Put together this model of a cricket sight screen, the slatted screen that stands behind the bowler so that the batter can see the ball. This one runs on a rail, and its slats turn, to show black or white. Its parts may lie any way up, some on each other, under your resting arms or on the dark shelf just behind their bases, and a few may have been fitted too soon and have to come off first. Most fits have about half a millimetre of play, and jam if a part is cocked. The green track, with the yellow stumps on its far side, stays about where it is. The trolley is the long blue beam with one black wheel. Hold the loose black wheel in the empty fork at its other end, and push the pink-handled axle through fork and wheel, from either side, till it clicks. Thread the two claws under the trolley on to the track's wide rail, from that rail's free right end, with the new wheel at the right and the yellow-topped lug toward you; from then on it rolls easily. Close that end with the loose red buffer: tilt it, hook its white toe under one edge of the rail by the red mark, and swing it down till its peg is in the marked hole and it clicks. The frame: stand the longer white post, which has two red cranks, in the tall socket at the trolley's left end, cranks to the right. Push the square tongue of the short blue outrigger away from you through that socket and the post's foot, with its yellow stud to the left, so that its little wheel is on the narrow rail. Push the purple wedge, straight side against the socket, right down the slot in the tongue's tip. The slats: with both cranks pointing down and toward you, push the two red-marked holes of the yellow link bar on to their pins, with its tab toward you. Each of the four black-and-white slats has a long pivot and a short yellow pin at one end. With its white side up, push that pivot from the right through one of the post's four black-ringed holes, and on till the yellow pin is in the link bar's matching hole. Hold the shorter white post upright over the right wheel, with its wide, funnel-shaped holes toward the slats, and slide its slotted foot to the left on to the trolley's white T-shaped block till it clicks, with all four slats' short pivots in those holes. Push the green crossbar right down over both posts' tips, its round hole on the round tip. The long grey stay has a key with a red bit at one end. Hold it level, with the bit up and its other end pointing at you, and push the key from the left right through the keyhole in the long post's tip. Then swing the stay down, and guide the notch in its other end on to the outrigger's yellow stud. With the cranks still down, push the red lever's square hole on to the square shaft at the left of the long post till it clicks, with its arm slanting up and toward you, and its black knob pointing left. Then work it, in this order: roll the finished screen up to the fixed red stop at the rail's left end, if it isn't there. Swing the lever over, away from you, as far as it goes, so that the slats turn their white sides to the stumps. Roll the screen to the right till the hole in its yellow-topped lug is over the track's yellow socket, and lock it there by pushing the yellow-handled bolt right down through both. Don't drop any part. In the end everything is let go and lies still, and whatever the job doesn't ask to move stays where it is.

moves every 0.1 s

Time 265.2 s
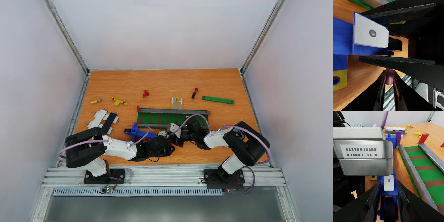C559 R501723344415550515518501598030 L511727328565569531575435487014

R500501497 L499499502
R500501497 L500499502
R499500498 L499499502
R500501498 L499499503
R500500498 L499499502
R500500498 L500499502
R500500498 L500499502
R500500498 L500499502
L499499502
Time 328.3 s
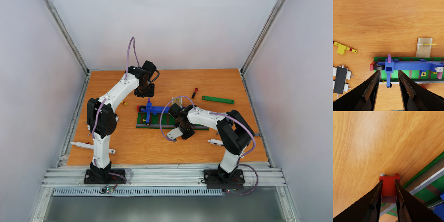C559 R526730349501600500445500584022 L474699397505596527600496496038

hold
hold
hold
hold
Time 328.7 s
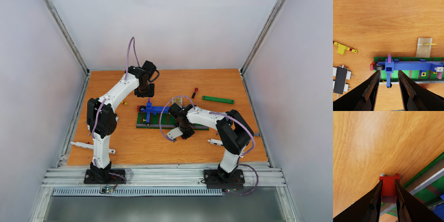C559 R526730349501600499445501584022 L474699397505596527600496496038

hold
R503491498
R505482496499500498490
R504470505502502501490
R501459516506504504490
R505457529511508507490
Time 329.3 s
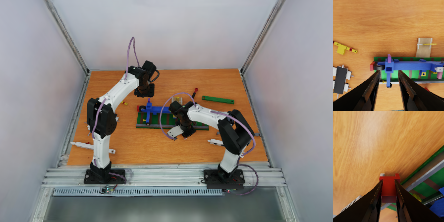C559 R528727349503600497447504585022 L474699397505596527600496496038

R511458536514511509490
R514464534514511508490
R517468535515512508490
R517470537517512508490
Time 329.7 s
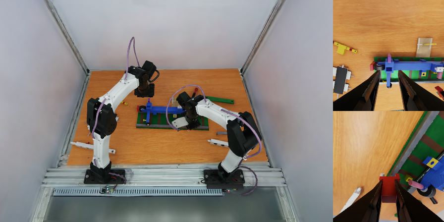C559 R534718359499600507459493591022 L474699397505596527600496496038

R514472535517511508490
R517472539519512508490
R519474540520513508490
R518476537519511507490
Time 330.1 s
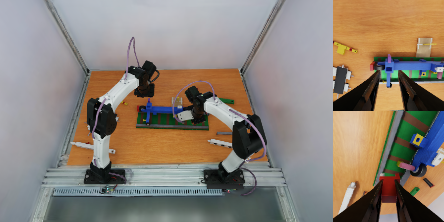C559 R540714367496599516470484594022 L474699397505596527600496496038

R522477537520512507490
R524479536521512506490
R522482532519511506490
R526484534521513505490
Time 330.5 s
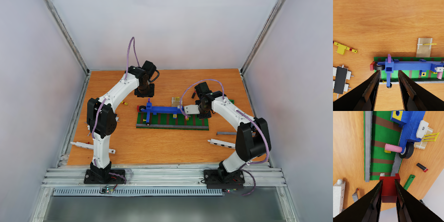C559 R550711376496595530486470594022 L474699397505596527600496496038

R528485535522513505490
R526486532521512504490
R526495526519511503490
R521501521517509503490
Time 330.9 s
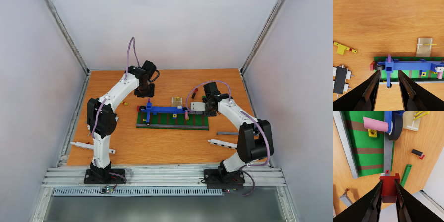C559 R559713382499592540499460592022 L474699397505596527600496496038

R519506515515507502490
R512506514514505502490
R505502515513503502490
R500500514512501502490
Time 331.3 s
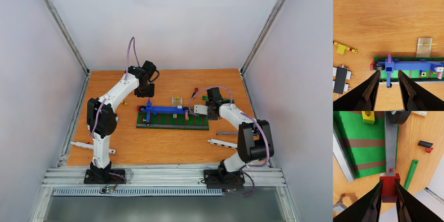C559 R564719381501591542503458591022 L474699397505596527600496496038

R498496514511500502490
R499498512510500501490
R499499510508500501490
R499501508507500501490
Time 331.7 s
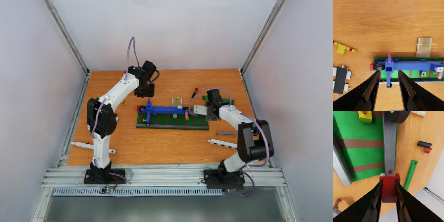C559 R564720382501589545504455589022 L474699397505596527600496496038

R499502507506500501490
R499504506505500500490
R499504506505500500490
R499501507505500500490
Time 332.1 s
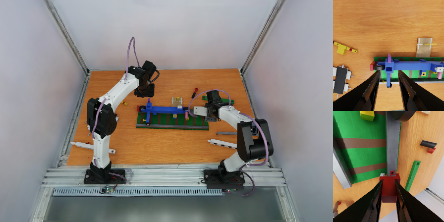C559 R564723382501590544504456590022 L474699397505596527600496496038

R499498507506500501490
R499495508506500501490
R499495508506500501490
R499495507506500501490
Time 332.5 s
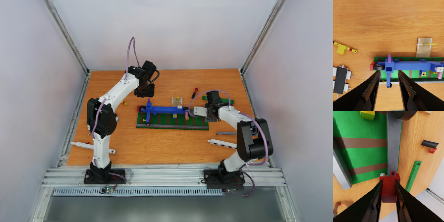C559 R564723382501590544504456590022 L474699397505596527600496496038

R499495507506500501490
R499495507506500501490
R499494506505500501490
R499493505504500500490
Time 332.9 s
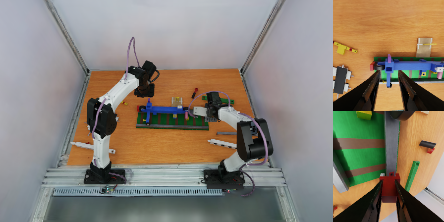C559 R564724383501589546504454588022 L474699397505596527600496496038

R499494503
R500495501
R500496500
R500498500
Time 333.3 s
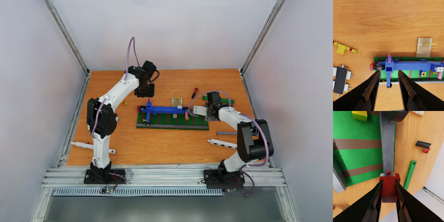C559 R564722384501587549504451587022 L474699397505596527600496496038

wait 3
R499503500
R498505501500499500490
R498508501
R498511501
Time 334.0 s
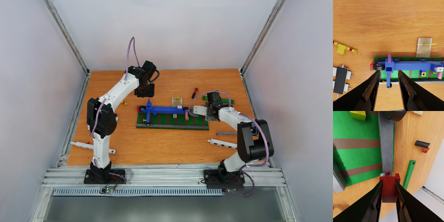C559 R564722384501587550504450587022 L474699397505596527600496496038

R498513500
R498514500
R499513502
R500512503497500499490
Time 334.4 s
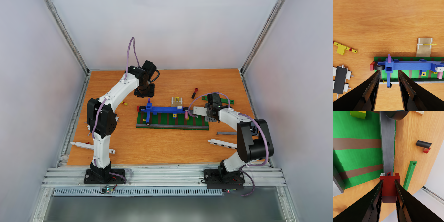C559 R564723384501586551504449586022 L474699397505596527600496496038

R501511502496500499490
R500512502494500499490
R500512502492499500490
R500512503490499500490
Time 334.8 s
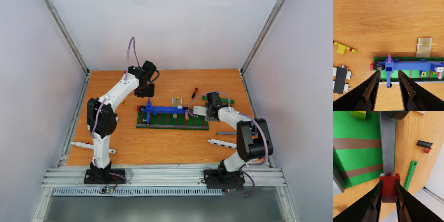C559 R564723384501587549504451587022 L474699397505596527600496496038

R499512503490499500490
R500512503490499500490
R500512502490499500490
R500512502489499501490
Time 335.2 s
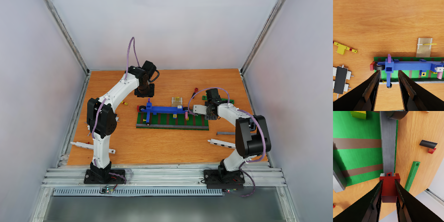C559 R564723385502591542504458590022 L474699397505596527600496496038

R500512502489499501490
R500512502489499501490
R500512502489499501490
R500512502489499501490
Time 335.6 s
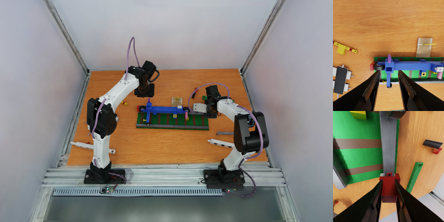C559 R564723385501594535505465593022 L474699397505596527600496496038

R500512502489499501490
R500512502489499501490
R500511504490499501490
R500510506491499501490
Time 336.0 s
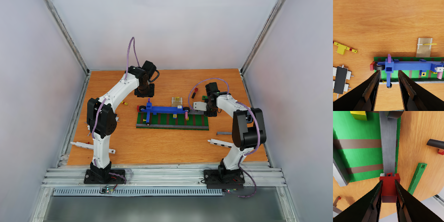C559 R564724385501596528505472596022 L474699397505596527600496496038

R500510506493499501490
R500510505495499501490
R500510505497499500490
R500510505
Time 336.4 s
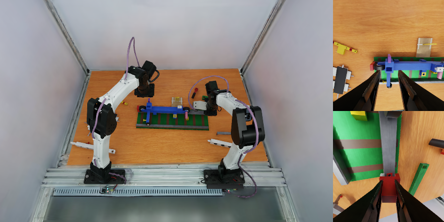C559 R564724386501597525505475597022 L474699397505596527600496496038

R500510505
R500509505
R500509505
R500509505
R500509505
R500509505
R500509505
R500509505
R500509505
R499505504502498501490
R498500503504498501490
R498497502507498500490
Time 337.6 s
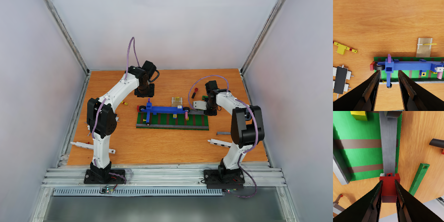C559 R564724386501597524505476597022 L474699397505596527600496496038

R497495501509498500490
R497495501510498500490
R498495500510499500490
R498496500510499500490
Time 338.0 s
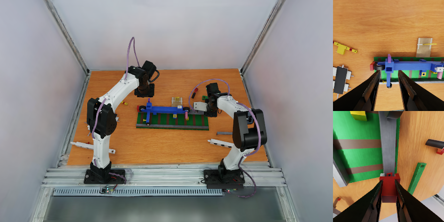C559 R564723385500595530506470595022 L474699397505596527600496496038

R498496499510499499490
R498496499510499499490
R498496498510499499490
R498496498510499499490
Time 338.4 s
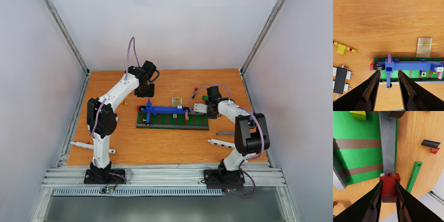C559 R564724384500592539505461592022 L474699397505596527600496496038

R498496497510499499490
R497496497509499499490
R496494497509499499490
R496495499508499500490
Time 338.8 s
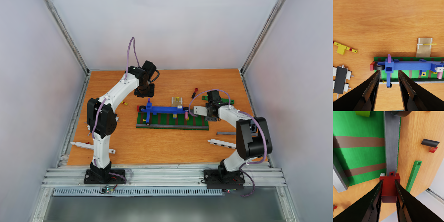C559 R565724383501589545505455589022 L474699397505596527600496496038

R496497499506499500490
R496500501505499500490
R496501501503499500490
R496503500
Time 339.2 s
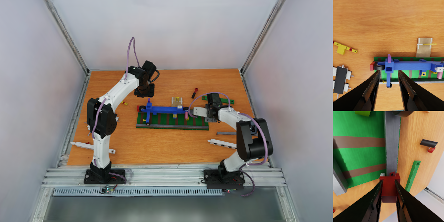C559 R564725383501588548504452588022 L474699397505596527600496496038

R497505499
R498505499
R499505501
R499503503
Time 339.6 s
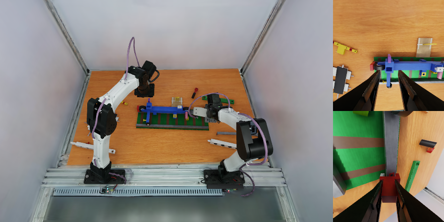C559 R564725383501587549505451587022 L474699397505596527600496496038

R499503504
R499503505
R498502506
R498499507
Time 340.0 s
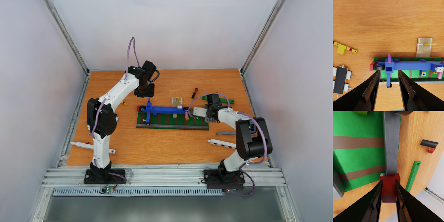C559 R564726384501587549505451587022 L474699397505596527600496496038

R498499506
R498499504
R498499503
R498499503
R498499503
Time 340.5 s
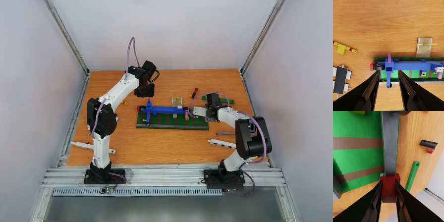C559 R564726385501587549504451587022 L474699397505596527600496496038

R499499502
hold
hold
hold
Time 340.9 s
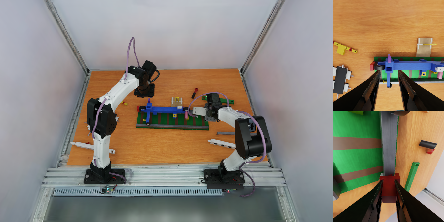C559 R564726385501587549504451587022 L474699397505596527600496496038

R500501499496500500490
R500503497493499500490
R500503498492499500490
R501503498492499501490
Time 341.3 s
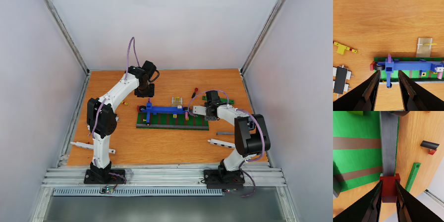C559 R564726386501589546503454589022 L474699397505596527600496496038

R501502498492499501490
R501502498492499501490
R501502498492499501490
R501502498492500501490
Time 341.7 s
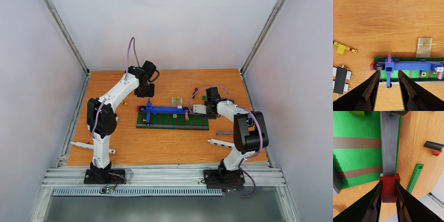C559 R564726386500592538502462592022 L474699397505596527600496496038

R501502498492500501490
R501502498492500501490
R501502498492500501490
R501502498492500501490
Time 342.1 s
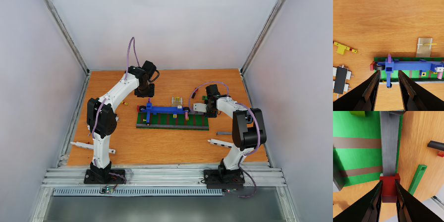C559 R564726386500595531502469595022 L474699397505596527600496496038

R501502498492500500490
R501502498492500500490
R501502498492500500490
R501501498492500501490
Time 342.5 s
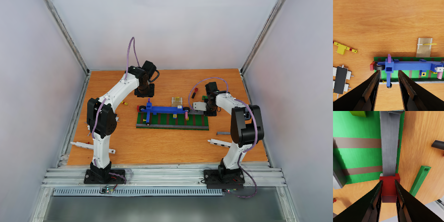C559 R564726387500597524502476597022 L474699397505596527600496496038

R501501498492500501490
R501501498492500501490
R501501498492500501490
R501501498492500501490
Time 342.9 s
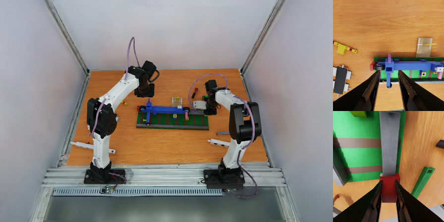C559 R564726387500599517503483598022 L474699397505596527600496496038

R501501498492500501490
R501501498492500501490
R501501499492500501490
R501500500492500501490
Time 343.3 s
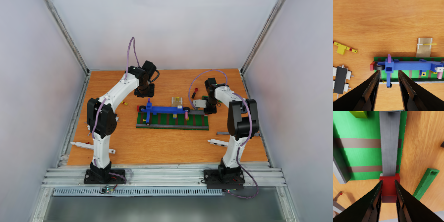C559 R564727387499600510503491600022 L474699397505596527600496496038

R501500500493500501490
R501500501494500500490
R501500500496500500490
R501501500496500500490
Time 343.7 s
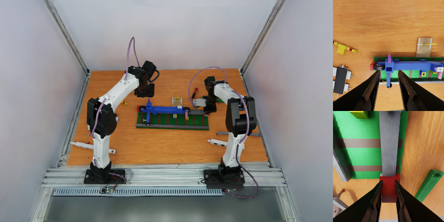C559 R564727388499600503503497600022 L474699397505596527600496496038

R501501500497500501490
R501501500496500501490
R501501501496500501490
R501501501496500501490
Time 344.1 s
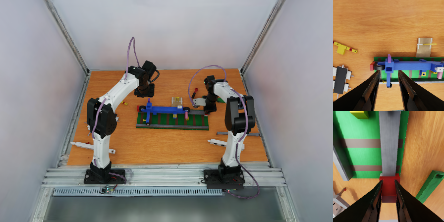C559 R564727388499600500503500600022 L474699397505596527600496496038

R500502501497500501490
R500503502497500501490
R500505502
R500507502497500501490
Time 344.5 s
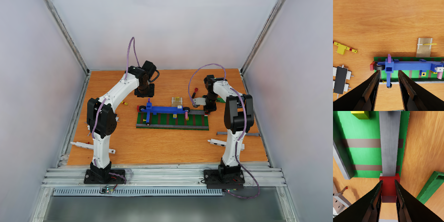C559 R564727388499600496503504600022 L474699397505596527600496496038

R501509502
R501511503497500501490
R500510503
R500510503
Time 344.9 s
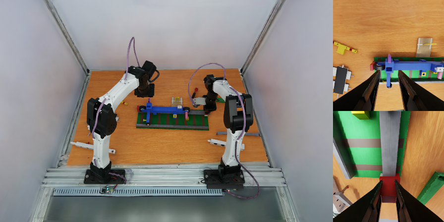C559 R564727388499600494503506600022 L474699397505596527600496496038

R501510503
R501510503
R501510503
R500510503
R501510503
R501510503
R501510503
R501510503
R500510503
R500510503
R501510503
R500508504502500501490
R498506505505500501490
R499504504507500501490
R499502504508500501490
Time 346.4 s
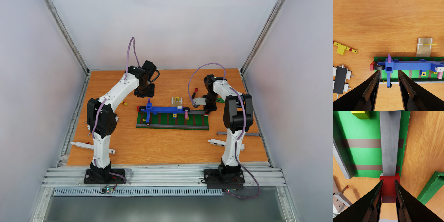C559 R564727388499600495503505600022 L474699397505596527600496496038

R499500504510500500490
R499498503510500500490
R499496502510500500490
R500494500509500500490
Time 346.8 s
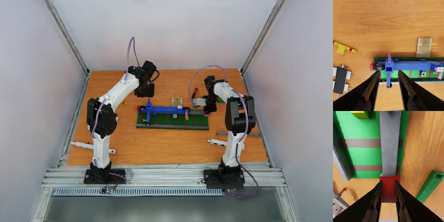C559 R564727388499600500503500600022 L474699397505596527600496496038

R500494500507500500490
R500494500506500500490
R500494501505500500490
R499494501504500499490
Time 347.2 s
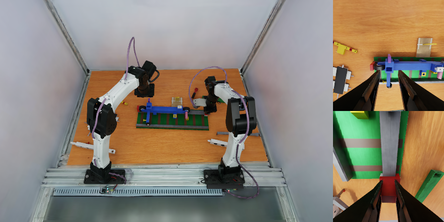C559 R564727387498600503503497600022 L474699397505596527600496496038

R499494500504500500490
R500494500504500500490
R500494501504500500490
R499495501
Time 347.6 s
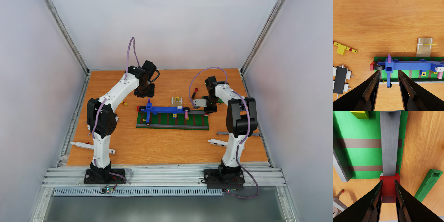C559 R564727387498600505503495600022 L474699397505596527600496496038

R500495501
R500496501
R500496501
R500496501
R500496501
R500496501
R500496501
R500496501
R500496501
R500496501
R501498500498500500490
R502501499496501500490
R502502499494501500490
R501504501493501500490
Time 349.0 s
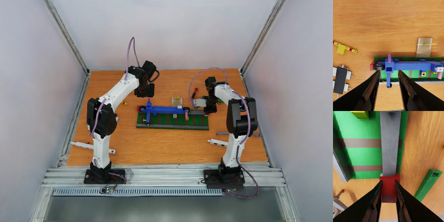C559 R564727387499600506502494600022 L474699397505596527600496496038

R501505502491501500490
R501507502490501501490
R501509504491501501490
R501510505492501501490
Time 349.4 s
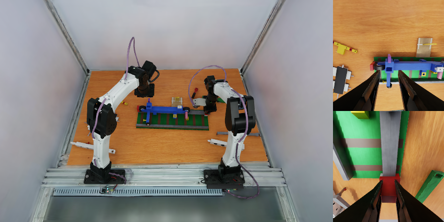C559 R564727388499600501502499600022 L474699397505596527600496496038

R500510505493501501490
R500510504495501501490
R501509503495501501490
R501509503496501501490
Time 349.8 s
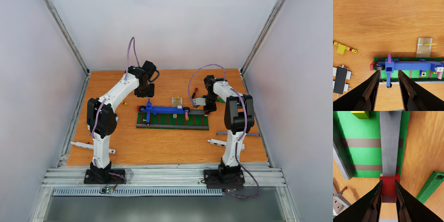C559 R564727388500600498502502600022 L474699397505596527600496496038

R501509503496501501490
R500509504497501501490
R500509503497501501490
R500509502
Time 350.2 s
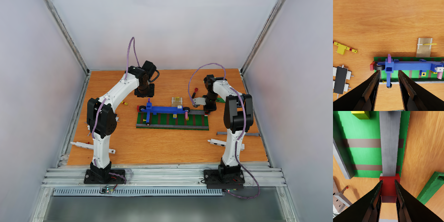C559 R564727388499600495503505600022 L474699397505596527600496496038

R500509502
R500508502
R500508502
R500508502
R500508502
R500508502
R500508502
R500508502
R500508502
R499506502501500501490
R499504502502500501490
R499502501
R499500500503500501490
R499500500503500501490
R499500500503500501490
R499500500503500501490
R499500500503500500490
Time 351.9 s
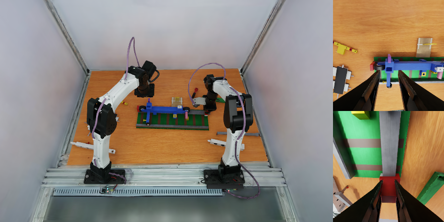C559 R564727388499600494503506600022 L474699397505596527600496496038

R499500500502500500519 L504497497505499500505
R500500500500500500519 L508495493510498500505
R500500500500500500516 L508494479513498500500
R501500494 L511487469517498499500
